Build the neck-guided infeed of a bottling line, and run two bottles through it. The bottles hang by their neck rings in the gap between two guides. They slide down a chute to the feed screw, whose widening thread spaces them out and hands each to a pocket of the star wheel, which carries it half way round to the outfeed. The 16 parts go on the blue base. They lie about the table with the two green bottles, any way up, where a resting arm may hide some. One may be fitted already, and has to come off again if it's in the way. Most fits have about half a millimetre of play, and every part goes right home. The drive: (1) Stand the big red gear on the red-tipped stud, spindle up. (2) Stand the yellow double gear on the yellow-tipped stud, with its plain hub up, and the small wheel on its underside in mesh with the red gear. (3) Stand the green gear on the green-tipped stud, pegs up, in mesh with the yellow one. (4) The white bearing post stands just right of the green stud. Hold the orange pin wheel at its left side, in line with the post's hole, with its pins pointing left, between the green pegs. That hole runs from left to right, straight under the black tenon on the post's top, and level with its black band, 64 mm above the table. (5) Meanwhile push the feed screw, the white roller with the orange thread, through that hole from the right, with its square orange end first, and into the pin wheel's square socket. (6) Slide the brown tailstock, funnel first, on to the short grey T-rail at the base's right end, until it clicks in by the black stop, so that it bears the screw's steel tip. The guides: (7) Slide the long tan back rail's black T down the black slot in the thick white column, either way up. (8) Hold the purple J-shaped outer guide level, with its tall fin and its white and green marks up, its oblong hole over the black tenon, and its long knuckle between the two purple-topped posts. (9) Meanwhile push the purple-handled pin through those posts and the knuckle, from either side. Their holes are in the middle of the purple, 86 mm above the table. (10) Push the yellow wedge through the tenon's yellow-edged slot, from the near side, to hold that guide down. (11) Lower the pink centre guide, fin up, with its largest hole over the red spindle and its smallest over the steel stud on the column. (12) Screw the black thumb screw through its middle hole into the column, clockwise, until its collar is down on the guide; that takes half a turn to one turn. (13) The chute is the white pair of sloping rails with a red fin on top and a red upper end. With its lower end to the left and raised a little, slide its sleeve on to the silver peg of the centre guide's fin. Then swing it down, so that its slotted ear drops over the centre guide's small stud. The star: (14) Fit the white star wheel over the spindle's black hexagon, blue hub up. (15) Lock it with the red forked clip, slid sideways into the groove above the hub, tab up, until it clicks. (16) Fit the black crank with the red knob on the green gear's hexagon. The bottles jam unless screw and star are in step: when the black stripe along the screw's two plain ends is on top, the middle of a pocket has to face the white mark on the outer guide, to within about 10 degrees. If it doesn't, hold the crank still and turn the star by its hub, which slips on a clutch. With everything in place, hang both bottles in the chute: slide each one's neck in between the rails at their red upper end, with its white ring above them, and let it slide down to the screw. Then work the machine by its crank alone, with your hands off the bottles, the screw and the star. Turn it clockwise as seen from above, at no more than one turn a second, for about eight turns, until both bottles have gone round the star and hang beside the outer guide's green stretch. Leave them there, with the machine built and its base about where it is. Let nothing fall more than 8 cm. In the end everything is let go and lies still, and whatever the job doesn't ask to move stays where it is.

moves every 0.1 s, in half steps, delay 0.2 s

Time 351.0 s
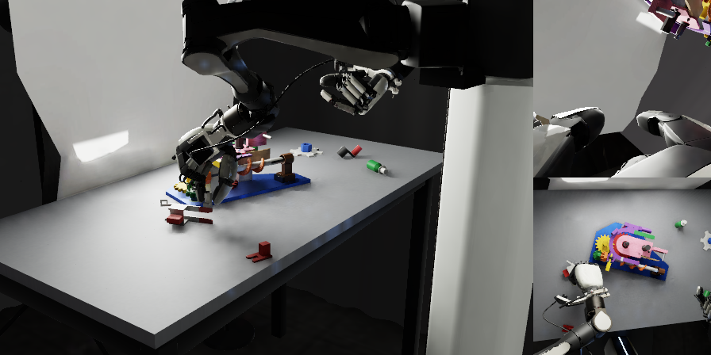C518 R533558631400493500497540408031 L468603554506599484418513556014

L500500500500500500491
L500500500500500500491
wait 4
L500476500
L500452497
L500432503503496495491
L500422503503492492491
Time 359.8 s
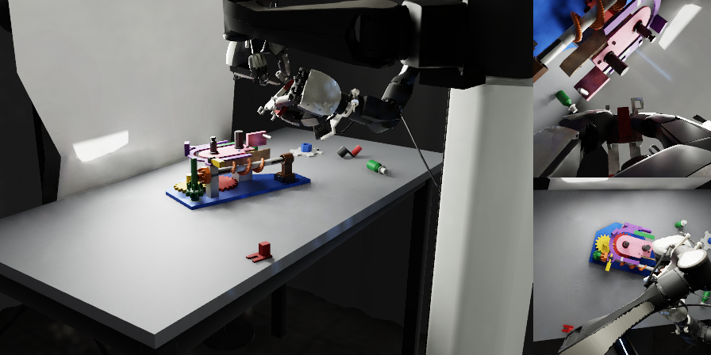C518 R505569609422542547440429464013 L507549618577562515436572526014

R498496499
hold
R498496499
hold
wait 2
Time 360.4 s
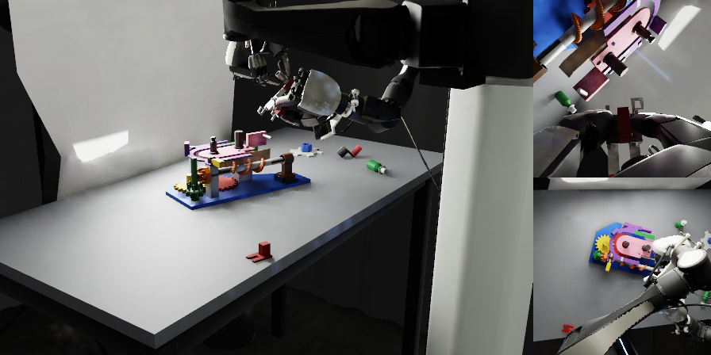C518 R505569609422542547440429463013 L507549618577562515436572526014

hold
L502500501500500500519
L502500501500500500519
L502500501500500500514
R504508508497504498495 L494500501502500501508
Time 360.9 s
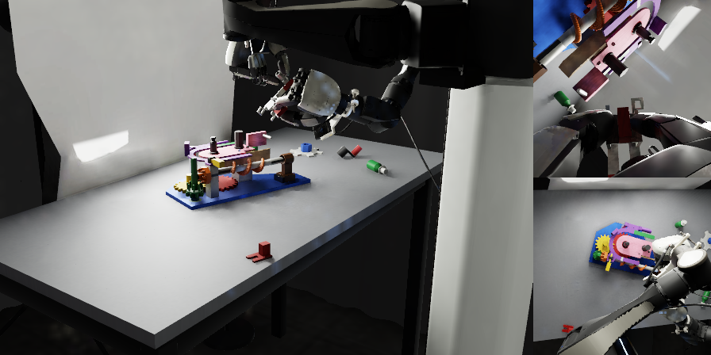C518 R505568608421540546441429462011 L508549618577562515437573526015

R504510508497504498495 L490500500500498503506
R502508504498502499495 L493500500500498503505
R502506501 L496500499
R502504501
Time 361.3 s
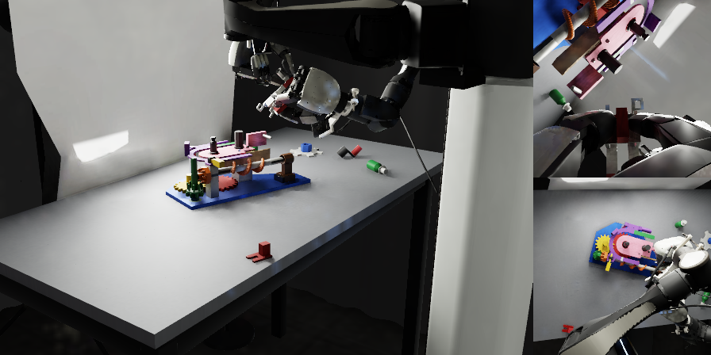C518 R504567609421539547442428462010 L509549619577562514437573527021

hold
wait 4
L481484496
L461470489
L445456491502496501500
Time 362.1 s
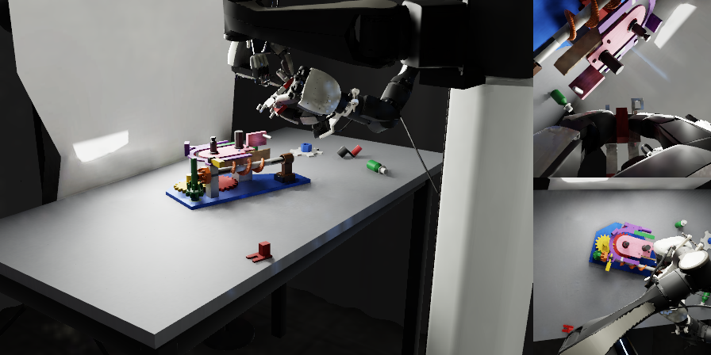C518 R505568609421540547442428462010 L508549618577562514436572527021

L438454491502496504500
R496500495487504498495 L441476476505496511500
R493500490475508497495 L442498461508496516500
R490496486475506497495 L450510457507498515500
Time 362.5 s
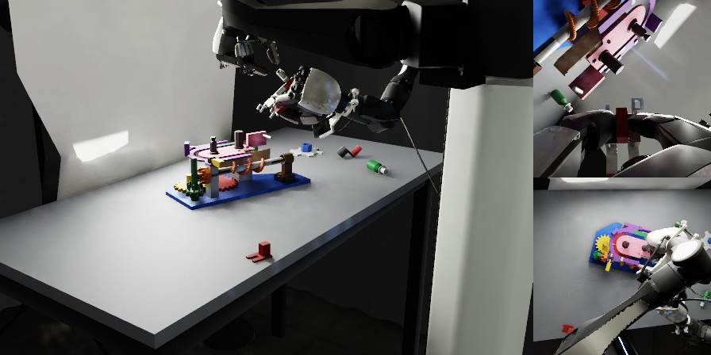C518 R505568610422541548440428465010 L497542615574565515433569528021

R489490480478504499495 L454520455507498515500
R490494486477506498495 L456526452507498517500
R489496487474506499495 L455532446506500519500
R491492489484504501495 L469524461504500512500
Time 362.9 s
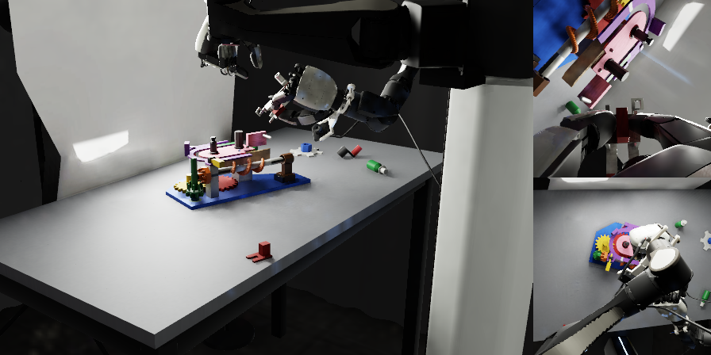C518 R503569608426551544436425481010 L488545607566572520426560530021

R493492490483504500495 L469524461504498512500
R491496489477506498495 L462524456507498517500
R491494491477508498495 L460528452506500519500
R489492487472508498495 L455528449506498516500
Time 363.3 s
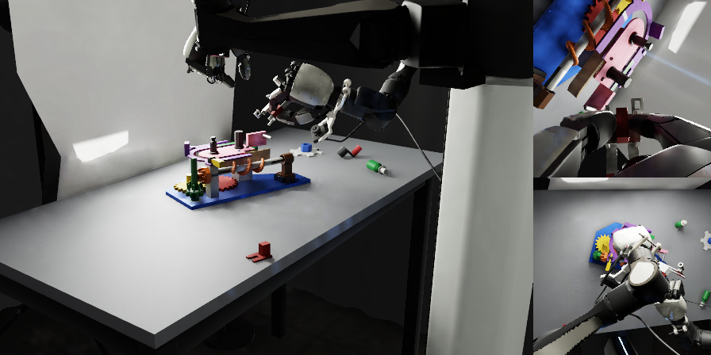C518 R502569607429559540434425495010 L481550599558578523420550532021

R489492485465508497495 L457528450506498516500
R486492485462510498495 L464524457505498513500
R488490486462512498495 L469520464505498511500
R486490485462510498495 L478516472503500507500
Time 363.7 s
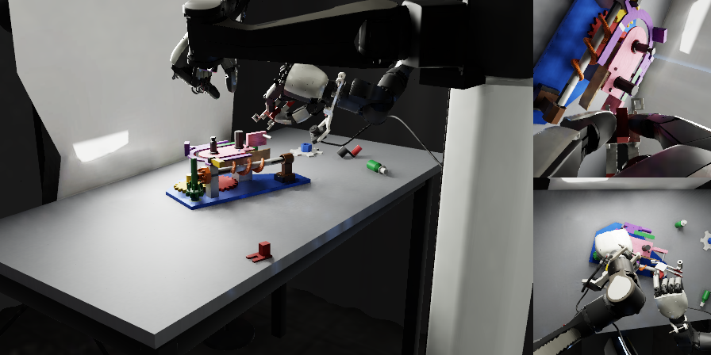C518 R501570606434568532432428513010 L474554591550583526415541532021

R486490485463510496495 L482512477501500506500
R488490486463510496495 L486510482
R486488485462510498495 L488508486502500504500
R486488488464510499495 L491506489
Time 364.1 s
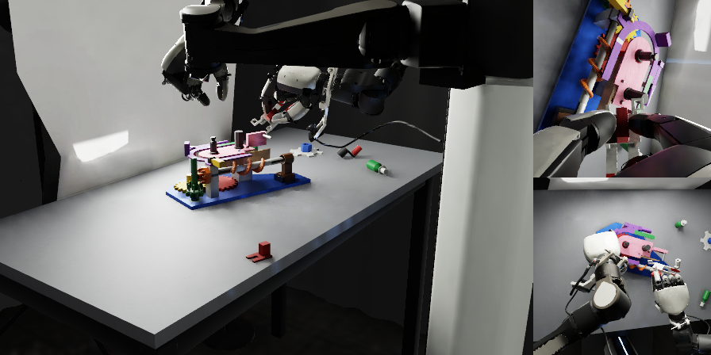C518 R499570605439577519432437537010 L469557585545585528413536532021

R486490488465512497495 L494506491
R485492490465512497495 L495504494
R483490490463510496495 L495504497
R484490491465510497495 L497502498
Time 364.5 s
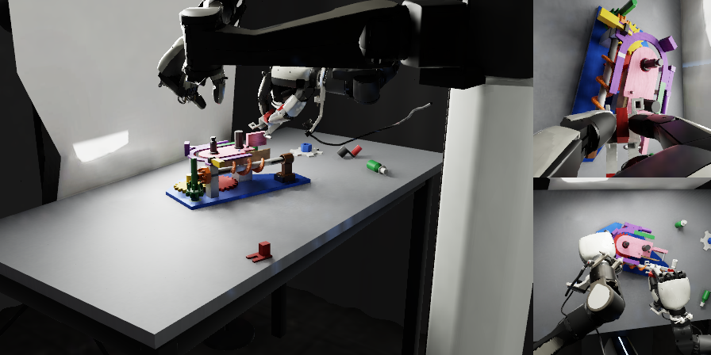C518 R498570603443582503434452558010 L468558583544585529412535532021

R483488493465512497495
R487494498465512497495
R487496501464512499495
R492502504465512497495
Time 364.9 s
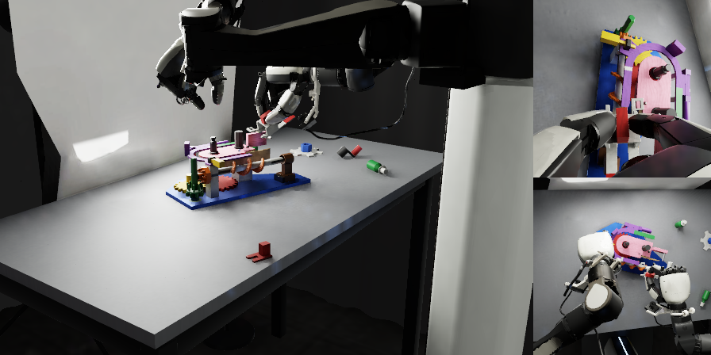C518 R496570601446582484439475575010 L467558583544585529412535532021

R493506507465514495495
R496512509469512495495
R497516508475510497495
R500512507487506498495
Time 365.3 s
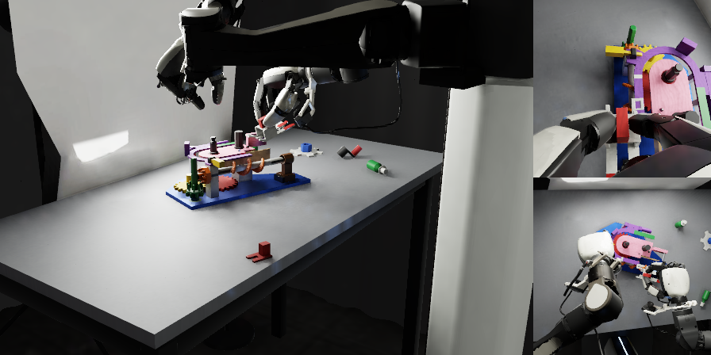C518 R495572600447579470445495583010 L467558583544585529412535532021

R499512504
R496512499500498503495
R497514498
R500516497
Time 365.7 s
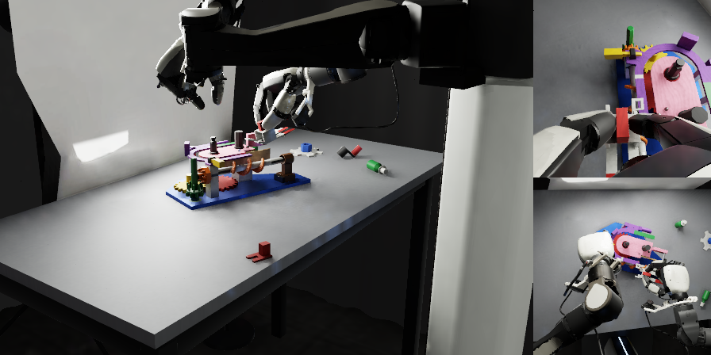C518 R494574601446576465448502585010 L467558583544585529412535532021

R500516497
R500514497
R500512497
R498508496
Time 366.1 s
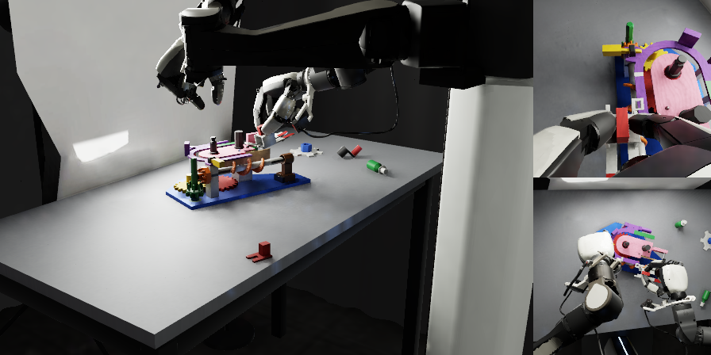C518 R494577601445576465448501585010 L467558583544585529412535532021

R497506498
hold
hold
hold
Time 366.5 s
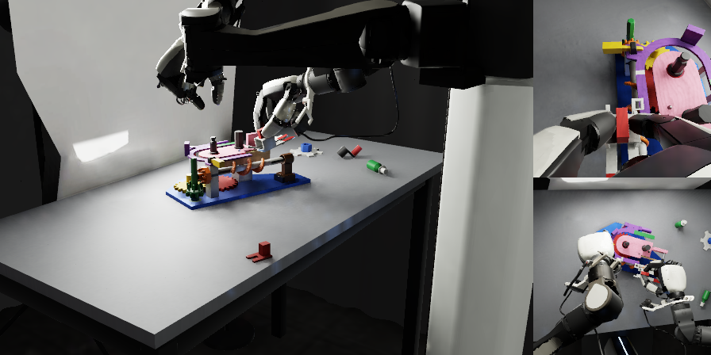C518 R494579600446576465448502585010 L467558583544585529412535532021

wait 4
R498500506
R497500510503500502495
R498502516
R498504516504500501495
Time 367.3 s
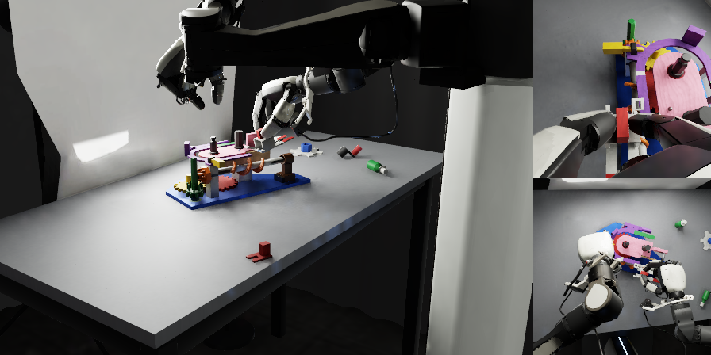C518 R494579600446576465447501585010 L467558583544585529412535532021

R497504515
R496502512504500501495
R499502509
R501502506
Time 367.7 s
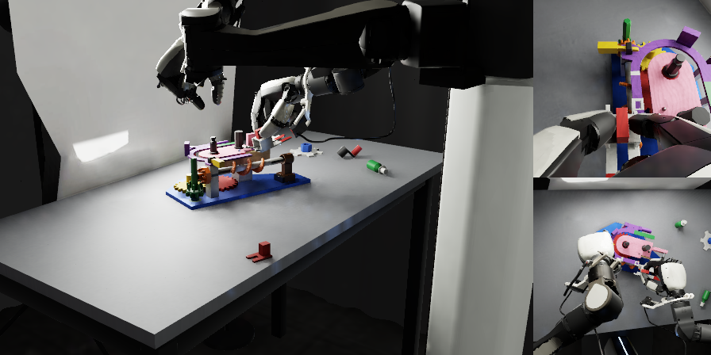C518 R493579602445576466446499584010 L467558583544585529412535532021

R502502504
hold
R501500506
R501500506
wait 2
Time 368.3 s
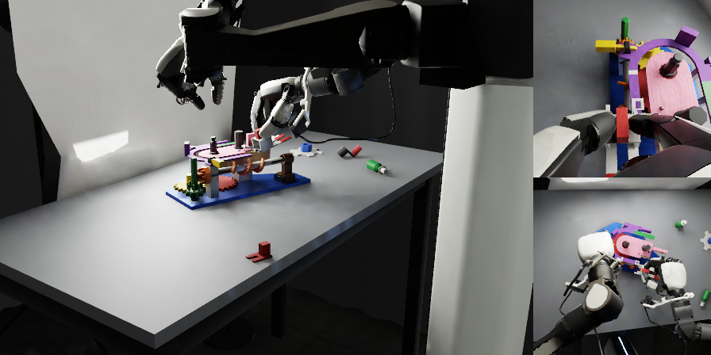C518 R493579603445576467446498584010 L467558583544585529412535532021

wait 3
R495498504
R491498506
R491498506
R491498509500496500495
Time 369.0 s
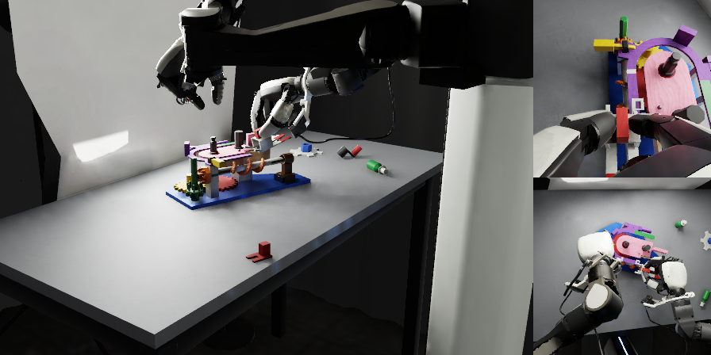C518 R493580604445577467446498584010 L467558583544585529412535532021

R490496510502494501495
R491496513502494501495
R491496516502494501495
R489496519500492500495
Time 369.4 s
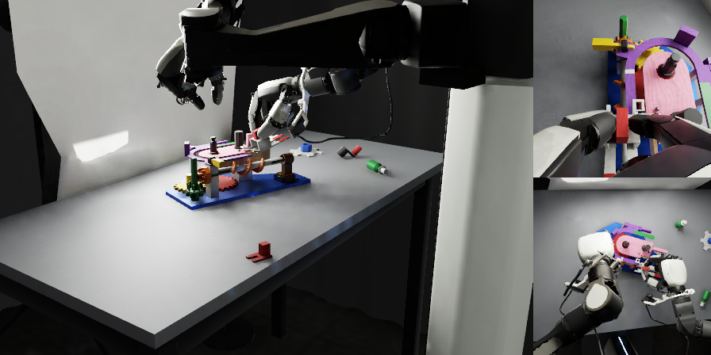C518 R491580604447577465443498582010 L467558583544585529412535532021

R493496517500492500495
R491496516500494503495
R491496516500496503495
R494498513
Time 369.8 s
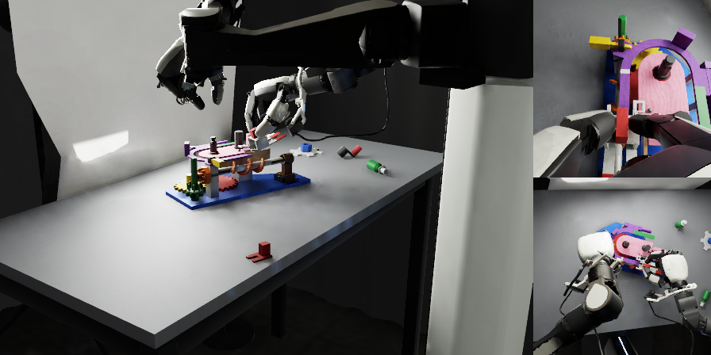C518 R490580607449577462439498579010 L467558583544585529412535532021

R494498513500496500495
R491498513500494500495
R492496514
R496496509
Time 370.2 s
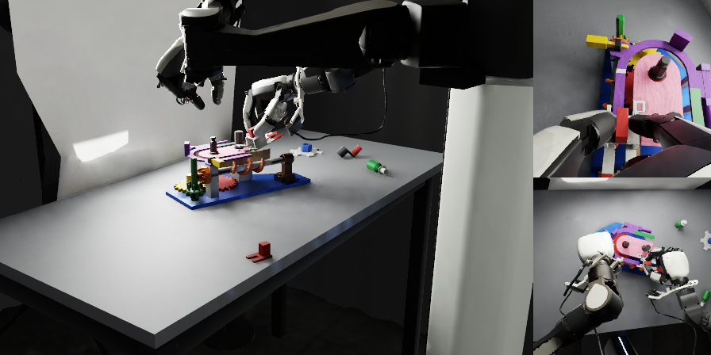C518 R489580609450577461436497577010 L467558583544585529412535532021

R497496505
R498496503
R498496503
R499496502
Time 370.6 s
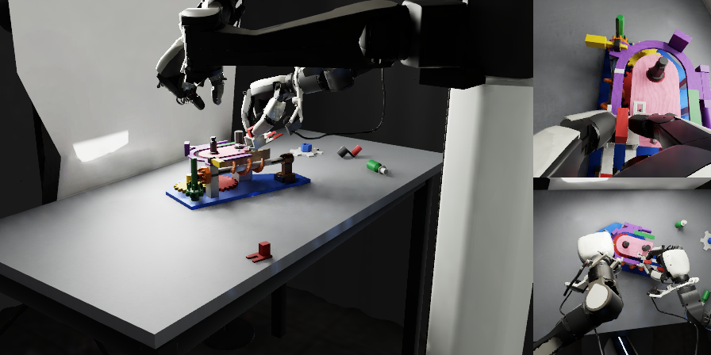C518 R488580609450577460435498576010 L467558583544585529412535532021

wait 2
R496500499502504497495
R491504499505508493495
R491508496507506490495
R492510494508504489495
R493510493508502489495
R493512493508500489495
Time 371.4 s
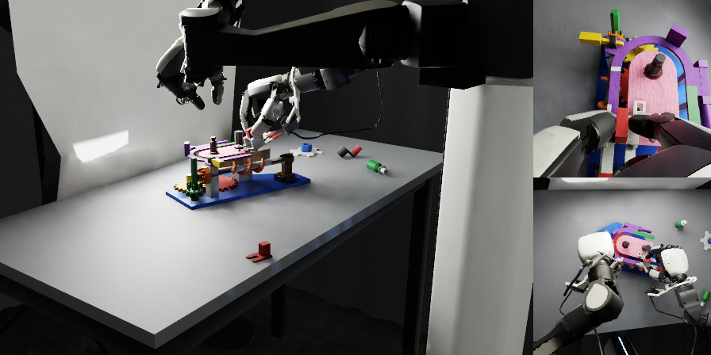C518 R487581610453581464438499578010 L467558583544585529412535532021

R495512494509500487495
R495512494509500487495
R495508494505500493495
R496504495
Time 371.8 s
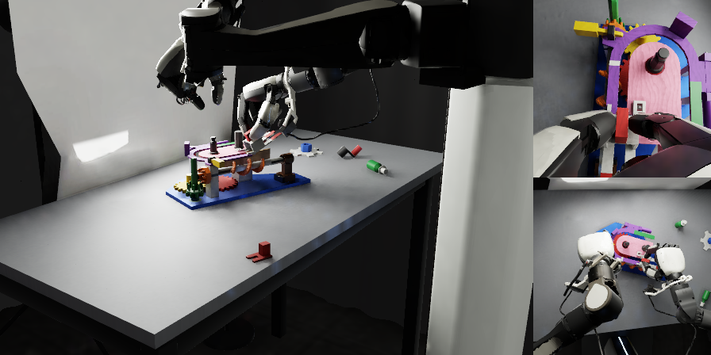C518 R487583609460587470438499578010 L467558583544585529412535532021

R500500500
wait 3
R498500499500500500517
R498500499500500500517
R500500500500500500512
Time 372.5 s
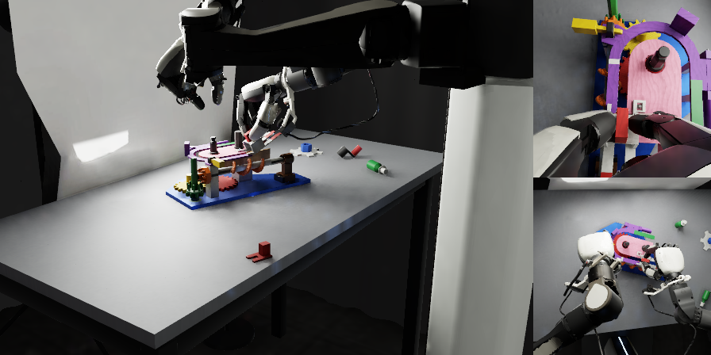C518 R486583609462588471438499578010 L467558583544585529412535532021

R501502498500500500507
R501502496498500499506
R502502497498500499505
R501502496500500500505
